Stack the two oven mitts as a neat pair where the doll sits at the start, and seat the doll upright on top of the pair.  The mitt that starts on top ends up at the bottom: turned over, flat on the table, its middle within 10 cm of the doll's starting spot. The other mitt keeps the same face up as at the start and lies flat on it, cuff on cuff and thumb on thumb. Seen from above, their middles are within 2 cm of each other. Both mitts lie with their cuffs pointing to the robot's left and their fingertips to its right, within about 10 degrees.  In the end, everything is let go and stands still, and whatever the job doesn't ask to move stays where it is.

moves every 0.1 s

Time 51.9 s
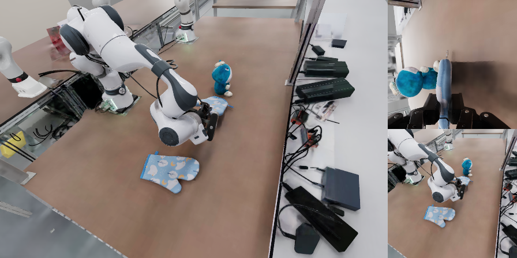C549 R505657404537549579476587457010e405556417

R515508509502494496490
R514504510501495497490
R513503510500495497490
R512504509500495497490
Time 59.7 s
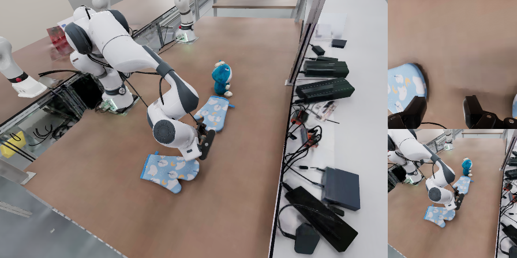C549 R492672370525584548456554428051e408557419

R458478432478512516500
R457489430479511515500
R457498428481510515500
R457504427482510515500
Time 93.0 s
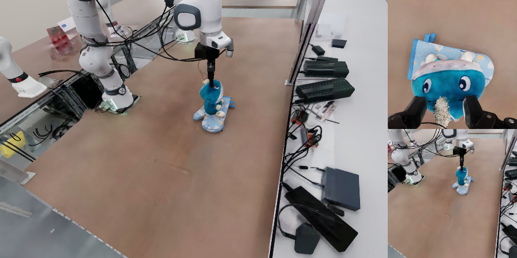C549 R510633431499600499490499401050e400528465

R499494507
R498489506
R497484505
R495469506
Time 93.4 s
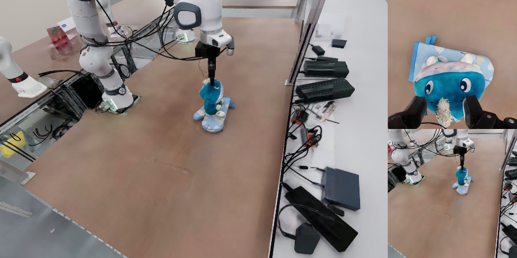C549 R511631431500600499490499401050e399527465

R492456506
R487445508
R483439509
R482449509
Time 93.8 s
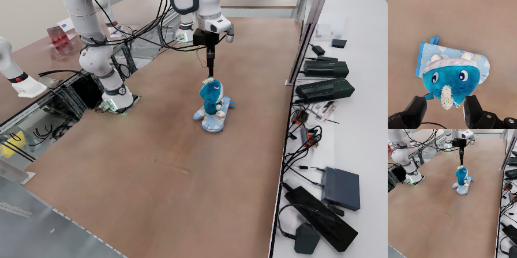C549 R510617432500600499489499401050e395525465

R483461508
R487479507
R490491505
R492498505
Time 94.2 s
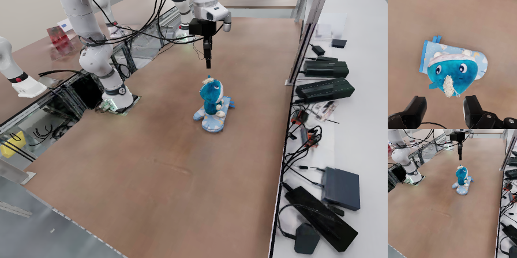C549 R508609433501600500489500401050e391524465

R493500504
R494500504
R494500504
R494500504
R494500504
R494500504
R495499503
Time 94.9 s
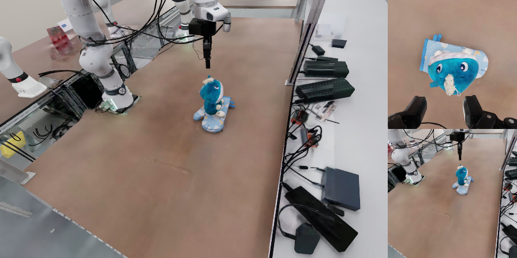C549 R507610434500600500489500401050e391524465

R496499502
R497498500
R497498500
R498498500
R498498500
R498498500
R498498500
R498498499
R498498499
R498498499
R498499499
R498499499
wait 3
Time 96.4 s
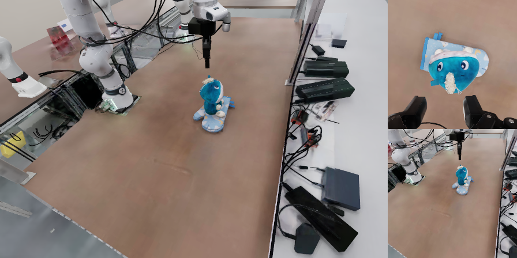C549 R506609434499600500489500401050e391524465

hold
hold
hold
hold
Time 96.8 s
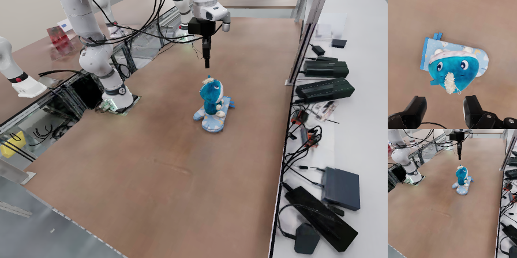C549 R506609434499600500489500401050e391524465

hold
hold
hold
hold
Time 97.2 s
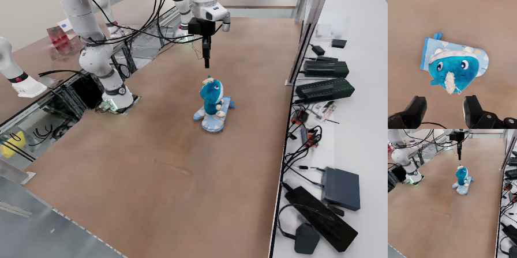C549 R506609434499600500489500401050e391524465

hold
hold
hold
hold
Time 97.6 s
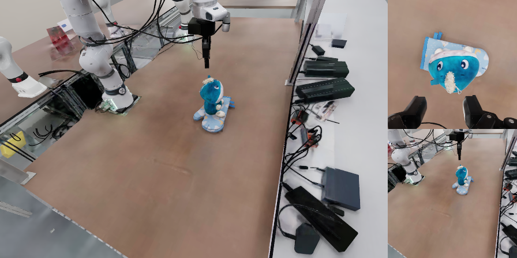C549 R506609434499600500489500401050e391524465

done
